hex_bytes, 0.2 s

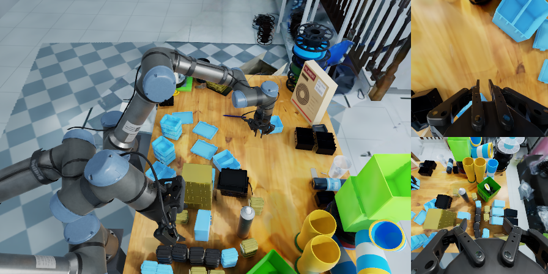R -59 730 305, 48 88 -2, -2 -1 -100, 88. L 271 1065 911, -1 100 0, -93 0 37, 25. Camera 1159, 0 77 64, 100 0 0

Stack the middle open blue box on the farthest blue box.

800800800800800800000BA296F80D8037FAB42BA0
